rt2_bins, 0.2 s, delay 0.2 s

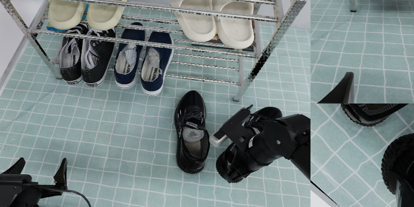R 235 -152 119, -2 10 -100, 74 -67 -8, 18. L 170 330 113, 91 13 -40, 13 -99 -4, 100. Camera 83 28 690, 46 6 -89, 14 -99 0

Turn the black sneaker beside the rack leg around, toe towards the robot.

0 134 129 128 127 128 100 254 128 128 128 128 128 128 0
